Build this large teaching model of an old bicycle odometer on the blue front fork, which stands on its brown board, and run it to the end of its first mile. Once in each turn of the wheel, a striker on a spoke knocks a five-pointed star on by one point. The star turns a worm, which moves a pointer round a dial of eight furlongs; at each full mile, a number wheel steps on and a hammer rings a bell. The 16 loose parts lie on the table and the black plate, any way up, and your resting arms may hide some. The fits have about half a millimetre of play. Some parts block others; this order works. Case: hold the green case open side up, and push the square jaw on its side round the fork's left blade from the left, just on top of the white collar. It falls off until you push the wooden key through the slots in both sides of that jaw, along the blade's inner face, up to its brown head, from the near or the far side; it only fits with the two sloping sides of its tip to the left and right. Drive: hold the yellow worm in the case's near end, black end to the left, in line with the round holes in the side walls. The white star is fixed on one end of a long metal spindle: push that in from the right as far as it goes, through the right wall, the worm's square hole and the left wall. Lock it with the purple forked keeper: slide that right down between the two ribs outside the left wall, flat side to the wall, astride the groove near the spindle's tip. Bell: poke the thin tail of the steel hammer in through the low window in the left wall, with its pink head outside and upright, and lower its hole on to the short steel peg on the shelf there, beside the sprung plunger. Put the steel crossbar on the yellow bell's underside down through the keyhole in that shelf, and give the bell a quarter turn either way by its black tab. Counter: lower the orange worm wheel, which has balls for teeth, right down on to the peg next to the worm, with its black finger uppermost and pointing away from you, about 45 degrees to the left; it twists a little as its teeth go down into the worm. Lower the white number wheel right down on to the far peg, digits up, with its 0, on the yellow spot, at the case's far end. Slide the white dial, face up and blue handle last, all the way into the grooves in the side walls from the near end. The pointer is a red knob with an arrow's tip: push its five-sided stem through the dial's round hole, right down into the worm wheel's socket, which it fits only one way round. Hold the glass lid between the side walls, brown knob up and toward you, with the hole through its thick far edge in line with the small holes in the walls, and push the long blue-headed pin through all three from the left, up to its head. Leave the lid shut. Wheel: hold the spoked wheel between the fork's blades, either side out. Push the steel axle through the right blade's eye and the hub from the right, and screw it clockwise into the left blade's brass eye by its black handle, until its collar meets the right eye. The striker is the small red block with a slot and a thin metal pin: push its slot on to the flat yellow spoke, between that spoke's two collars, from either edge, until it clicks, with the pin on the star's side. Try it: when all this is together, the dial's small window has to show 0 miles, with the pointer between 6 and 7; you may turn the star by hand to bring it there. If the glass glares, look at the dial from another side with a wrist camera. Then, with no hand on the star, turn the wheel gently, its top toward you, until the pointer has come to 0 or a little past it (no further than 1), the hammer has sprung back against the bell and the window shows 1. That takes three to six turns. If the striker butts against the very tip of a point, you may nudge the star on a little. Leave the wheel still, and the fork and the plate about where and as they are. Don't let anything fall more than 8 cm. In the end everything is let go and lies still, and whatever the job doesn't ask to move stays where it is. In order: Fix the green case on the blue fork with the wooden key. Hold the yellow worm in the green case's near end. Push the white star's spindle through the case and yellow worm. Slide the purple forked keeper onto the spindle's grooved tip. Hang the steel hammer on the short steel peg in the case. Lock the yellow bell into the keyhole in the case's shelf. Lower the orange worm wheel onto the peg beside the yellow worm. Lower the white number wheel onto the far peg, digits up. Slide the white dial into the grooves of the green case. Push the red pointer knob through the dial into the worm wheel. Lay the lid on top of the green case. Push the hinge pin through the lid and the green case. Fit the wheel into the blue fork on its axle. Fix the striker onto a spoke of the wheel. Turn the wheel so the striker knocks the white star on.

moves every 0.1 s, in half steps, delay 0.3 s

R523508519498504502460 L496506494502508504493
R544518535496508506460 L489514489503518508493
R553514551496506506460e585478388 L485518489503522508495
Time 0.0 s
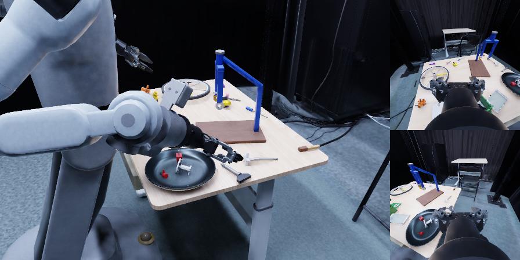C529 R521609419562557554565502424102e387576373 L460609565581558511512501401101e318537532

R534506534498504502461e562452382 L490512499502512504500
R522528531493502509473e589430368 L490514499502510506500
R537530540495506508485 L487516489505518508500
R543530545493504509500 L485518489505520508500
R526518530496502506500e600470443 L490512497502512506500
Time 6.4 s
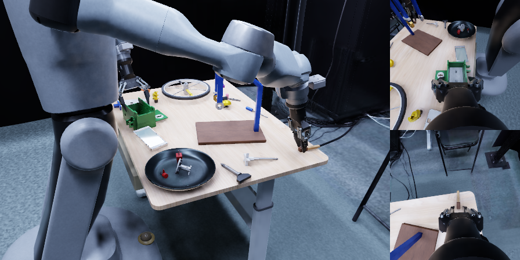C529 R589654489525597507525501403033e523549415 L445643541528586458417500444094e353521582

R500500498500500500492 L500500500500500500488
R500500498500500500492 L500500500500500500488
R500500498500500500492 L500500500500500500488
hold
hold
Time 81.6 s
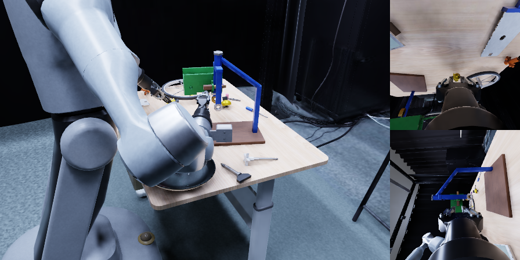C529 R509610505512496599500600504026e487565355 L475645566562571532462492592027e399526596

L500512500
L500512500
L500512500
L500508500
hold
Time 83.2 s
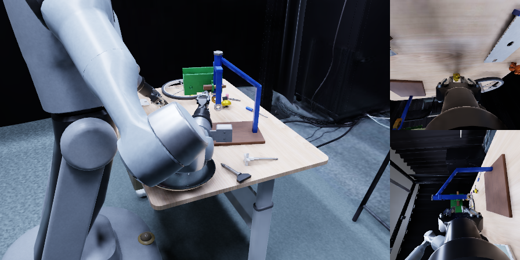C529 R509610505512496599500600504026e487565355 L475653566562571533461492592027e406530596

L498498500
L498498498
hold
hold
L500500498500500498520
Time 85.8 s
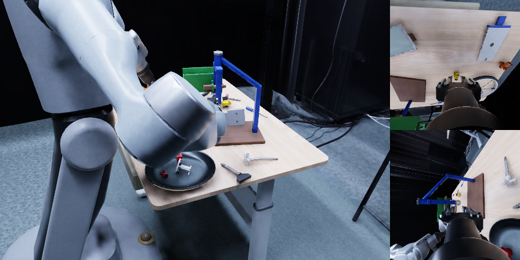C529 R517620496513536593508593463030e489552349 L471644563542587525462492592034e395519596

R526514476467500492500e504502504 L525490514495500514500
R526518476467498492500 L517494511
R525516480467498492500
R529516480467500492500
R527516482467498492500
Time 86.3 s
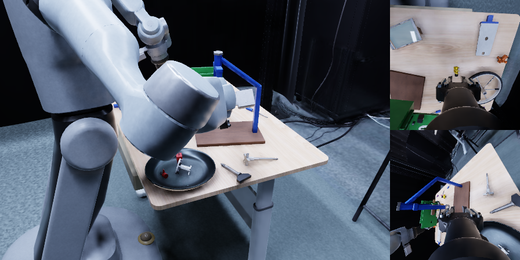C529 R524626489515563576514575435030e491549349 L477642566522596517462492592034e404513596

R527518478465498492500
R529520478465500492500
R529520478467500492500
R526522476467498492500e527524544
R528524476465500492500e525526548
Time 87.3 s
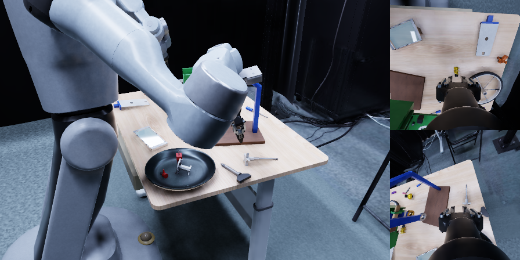C529 R536637477524592529522524405030e504555366 L477642566522596517462492592034e404513596

R510506493490498499500
R511508487488500497500
R509506491490500497500
R509506491490500499500
R512506493490500499500
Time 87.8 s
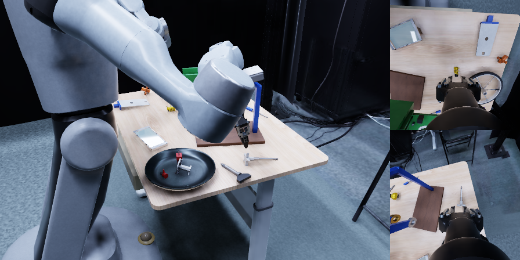C529 R539639473527595516522510403030e508556372 L477642566522596517462492592034e404513596

R510506493490500499500e519484519
R509508491492500497500e519478517
R510502493494500496500
R504502498
hold
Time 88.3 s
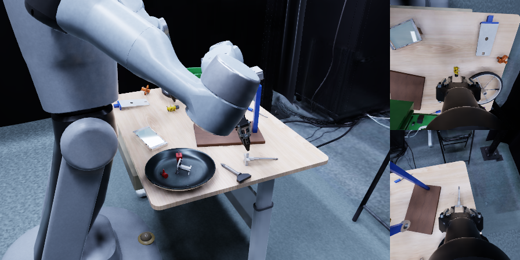C529 R541641472528596508523501403030e511556377 L477642566522596517462492592034e404513596

hold
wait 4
R506516498 L506516504
R510528497500502500500 L509530507498502502500
R508534497 L513530511
R506528498 L511524511
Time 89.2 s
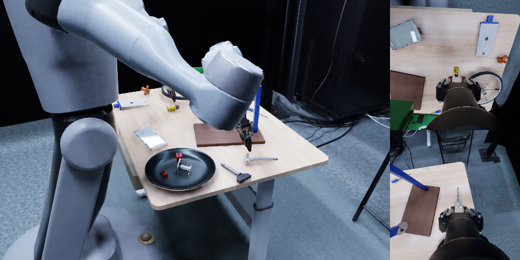C529 R542642471529595506523499403030e512555378 L477643566522596517463492592034e404514596

R504518498 L509514507
R502514498e506490504 L508512505
R502516502e508490503 L510512505
R506512502 L508510503502502500500
R506510502 L508508505
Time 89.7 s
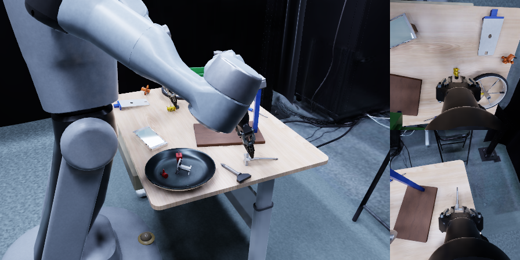C529 R544648471529595506522499402030e512556379 L478649567521597516463493593034e409515596

R504510500 L506510504
R502512500 L506510504
R500514500 L506508504
R500508500 L508504503
L506500502
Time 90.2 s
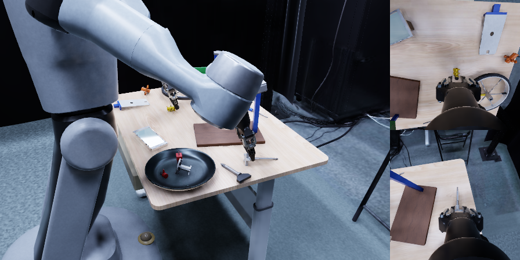C529 R545650471529595506522499402030e513555380 L479652568521597516464492593034e412516595

R500502500502500502470 L506498500500500498472
R500502500502500502470 L504498500500500500472
R500502498500502500481 L504498502500498500482
R500500500500502500488 L504498502500498500491
R498500500500500500488 L504498502500500498491
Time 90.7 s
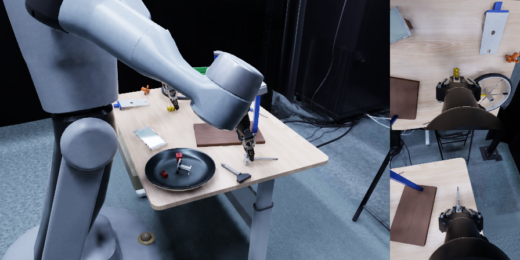C529 R545651471529596506522500403017e512556380 L479653568521596516465492593020e413517595

R498500498500500500488 L504498502500500498491
R500502498
R500502500
R500500500
R500500498
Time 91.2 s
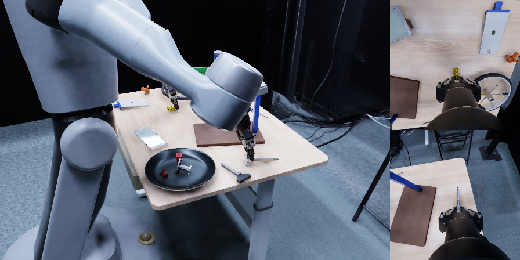C529 R545651471529596506522500402014e513555380 L479653568521596516464492593016e412516595

R498470498 L502466500
R498438498 L502434500
R484422503498486500490 L507412489502492502490
R464428502496472500490 L511406481502482504490
R458450501496472500490 L518412475502480502490
R462466499498476500490 L515424477502480504490
R460474495496476502490e507464487 L513430477502480504490
R476484498498486502490e512462495 L513456487502490500490
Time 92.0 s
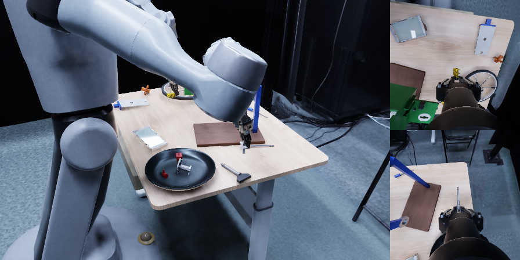C529 R540638471527596507533497406014e514550377 L480635567517597519455490589016e407511595

R480482499498486500490 L511456485502490502490
R470478494496480500490 L507440484502480506490
R462474497496476500490 L523426478504480502490
R476482498498486500490e510462499 L513456489504488500490
R476484498498486500490e512454501 L511456489502488502490
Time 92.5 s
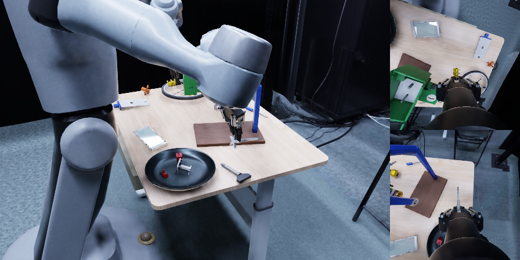C529 R532632470524597508549495413014e515543375 L481621562509597522441487580016e411505594

R472476496496478500490 L505440484502480504490e531448480
R462474497496476502490 L521426485504480502490e538432471
R478484499498486500490 L510456495504488502490
R474484500498482500490e511458507 L512458493504484502490
R464476500496474498490e513446509 L511444481504474506490e540440465
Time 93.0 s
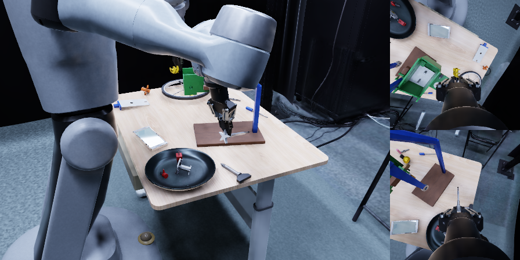C529 R524627469522597509564493423014e516535374 L484606557502597525429484568016e418496590

R470474504498476496490 L523442482504480502490e539430457
R465476510498474496490 L519464485506476504490
R461474515498468494490e511460519 L513478479505466508490
R462474525501464490490e516452527 L520486473505466508490e563460448
R466474526501464488490 L522496472504466506490e564456440
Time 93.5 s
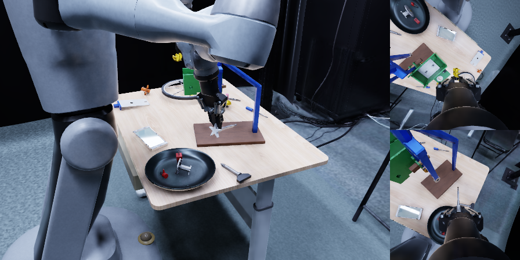C529 R517623469521597511577490437014e518527376 L486593553493596527418479553016e427483583

R464478530501464488490 L521502479506466506490
R468480536503464488490 L519508477507464508490
R470484538505466486490e515464539 L518512471505464508490e561490448
R475486540505468486490e515454547 L520512471504464506490e558484440
R479486539505468484490 L523512478506464506490
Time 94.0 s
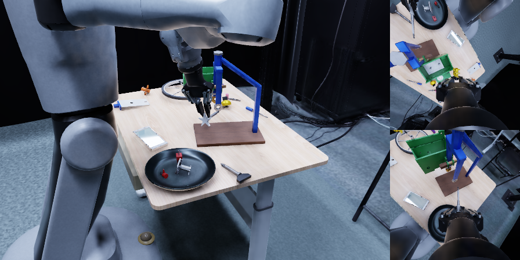C529 R509616476526595519591482463014e521521382 L490592545478594526407471524016e442476571

R481486541507468484490 L520514475507464508490
R476490538505470486490e509470544 L513508485502480506490e531492458
R478494532503476488490e509458548 L510500497e511472461
R488492527503480490490 L505496508
R491496513502490496490
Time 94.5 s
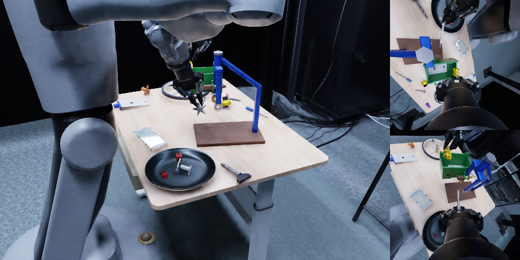C529 R504613488533589533595469489014e524515391 L493596537464591520407464493016e455477560

R493496509502492496490e500458530 Le502480476
R493494513504490494490e499444540 Le504476470
R497494512501490492490 L500498504
R495498510500492496490
R495496510502492496490e494460530
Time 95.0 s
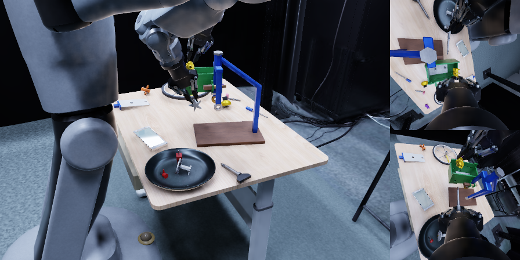C529 R501611493534585540593463501014e525507400 L494596537463591519407464492016e457472554

R497496510502492496490e490448537 Le501488484
R497494508502492494490 Le501486482
R496496506502494496490
R496498502e493472520
Re493472518
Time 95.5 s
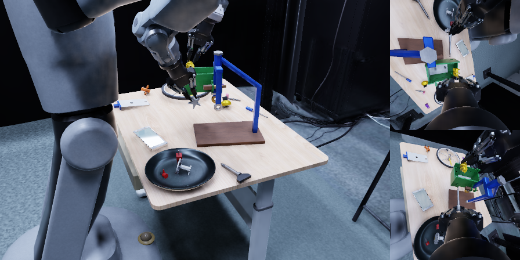C529 R500611496535583543591459507014e524498408 L494596537463591519407464492016e457470551

hold
hold
hold
hold
hold
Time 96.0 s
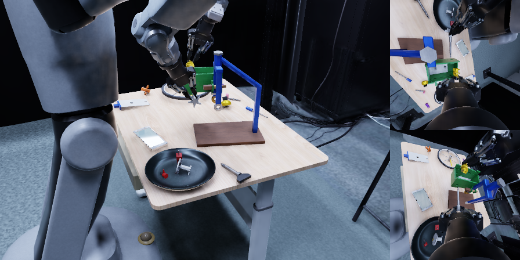C529 R500610497535583544590457509014e523494411 L494596538463591520407464492016e458470550

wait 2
L502516498502500500490
L502528496
L498532496502502500490
L500524500
L498516500
L498514502
L500514502
L500514504
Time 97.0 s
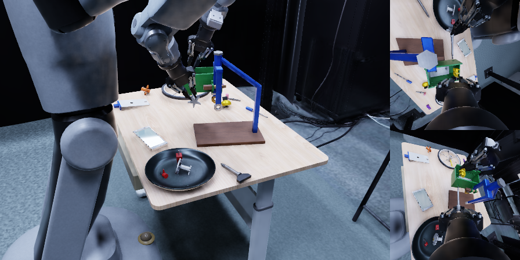C529 R500610497535583544590457509014e523494411 L494601537464591521407465493016e460472550

L500514504502500500490
L500514504
L500514504
L500508504
L502504502
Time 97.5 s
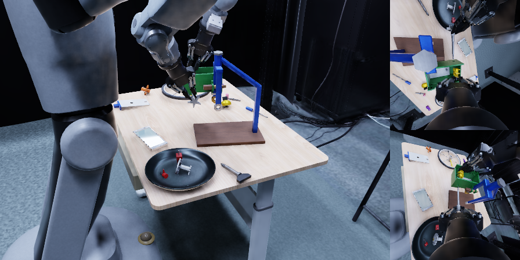C529 R500610497535583544590458509014e523494411 L494604537464591522407465493016e461474550

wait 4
L500504502
L500508502
L500512502
L500512502
L500510502
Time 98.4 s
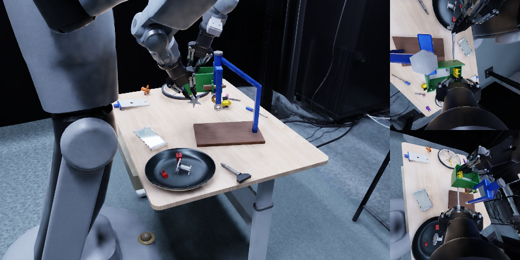C529 R500610497535583544590458509014e523494411 L494606537464591522407465493016e462475550

L500510502
L500512502
L500512502
L500510502
L500510502
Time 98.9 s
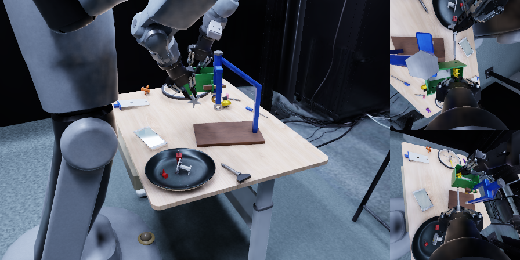C529 R500610497535583544590458509014e523494411 L494609537464591522407465493016e464477550

L500512502
L500512502
L500506502
hold
Le501508508
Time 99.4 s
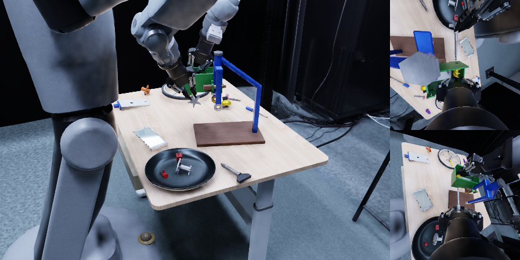C529 R500610497535583544590458509014e523494411 L494612537464591522407465493016e465479550

Le501506508
hold
hold
hold
R496500504
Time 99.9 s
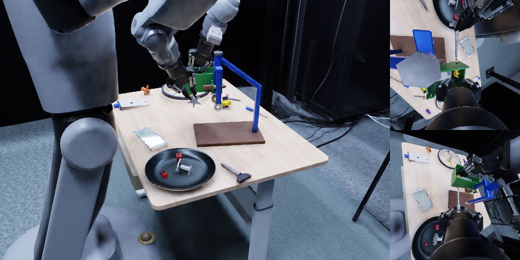C529 R500610497535583544590458509014e523494411 L494612537465591522407465493016e465480551

R495500508498502500490
R497498512e490474537
R501498514e488468537
R507498510
R505500510
R503500512
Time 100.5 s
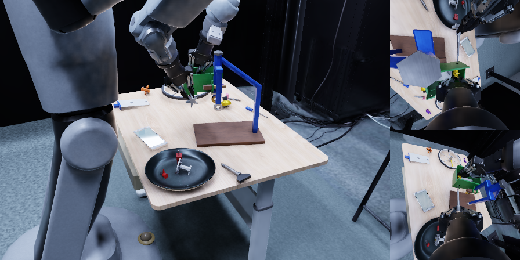C529 R498610498534583543591458508014e523492415 L494612538464591522407465493016e465480551

R501500510
R501500510e495488514
R501500512e495488518
R505498510
R503500510
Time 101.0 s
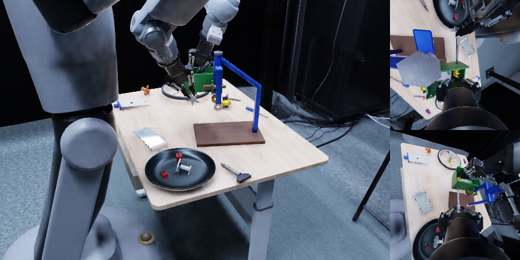C529 R498610500535583543590458508014e522490419 L494612538464591522407465493016e465480551

R501500512
R501498510
R501500510
R501500514
R501500510
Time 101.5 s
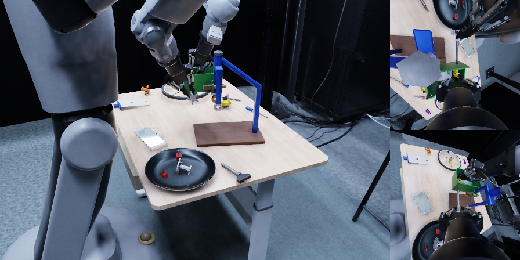C529 R498610502535583543590458508014e521489422 L494612538464591522407465493016e465480551

R503500510
R501500512
R501500510
R501500510
R503500512
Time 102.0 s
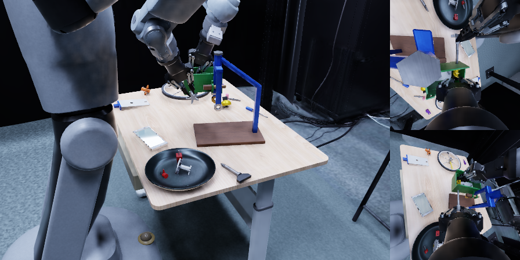C529 R498610504535583543590458508014e521489423 L494612538464591522407465493016e465480551

R503500510
R501500510
R501500512
R501500510
R501500512
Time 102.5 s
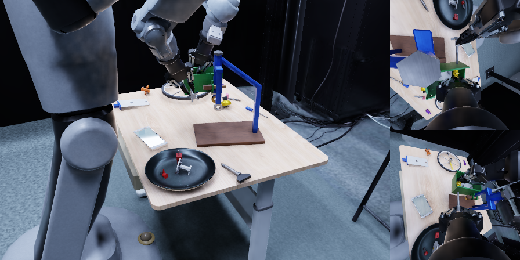C529 R498610506535583543590458508014e521489425 L494612538464591522407465493016e465480551

R501500514
R501500510
R501500510
R501500512
R501500510e504510500
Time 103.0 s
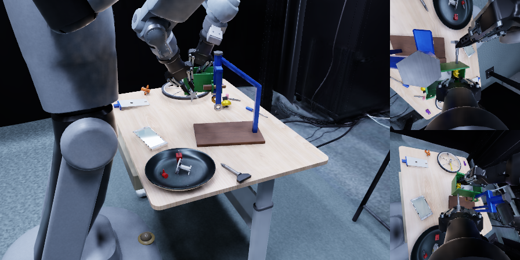C529 R498610509535583543590458508014e521490427 L494612538464591522407465493016e465480551

R500498506e504510496
hold
hold
hold
hold
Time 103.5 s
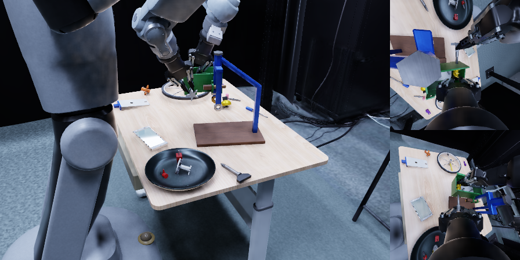C529 R498610510535583543590458508014e521491428 L494612538464591522407465493016e465480551

hold
L500500500502500500514
L500500500502500500512
L500500500500502500509
hold
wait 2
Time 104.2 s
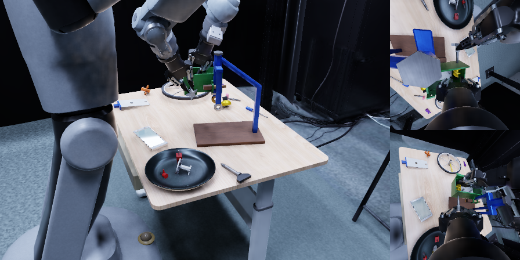C529 R498610511535583543590458508014e521491428 L494612538464591523407465492026e465480551

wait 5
L510476493
L519450487
L525434484500500498508
L523432488500500500508
L514422493500500500506
L510412495
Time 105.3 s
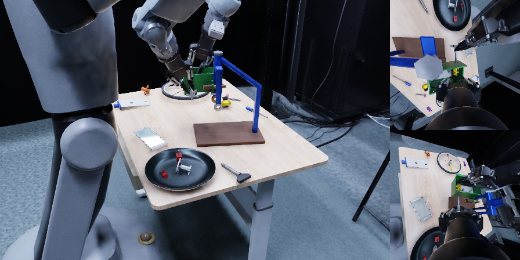C529 R498610511535583543590458508014e521491428 L496606536464591523407465493028e463476549

L504446498
L500486498
L496502498
hold
L510502499498498498500e502502500
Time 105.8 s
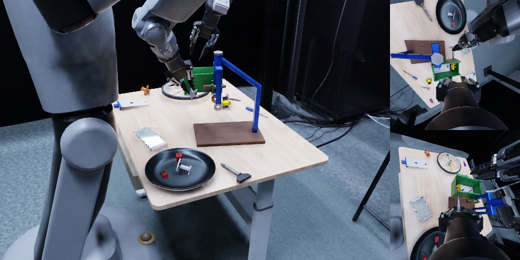C529 R498610511535583543590458508014e521491428 L499589535465591523406466493034e458467547

L544508501495498490500e506506502
L595510506494496476500e510512501
L639508511492494464500e514518501
L680500518491492452500e518522501
L714486530490490445500e522526501
L737462542490490439500e524532498
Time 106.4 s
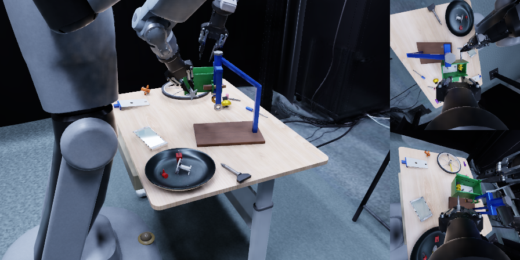C529 R498610511535583543590458508014e521491428 L512591535475595519403476493034e460469547

L752434559491486430500e524534500
L756402577493484424500e524534500
L745372594497484424500e526536498
L724342608499484422500e526538498
L698316615501484422500e522538499
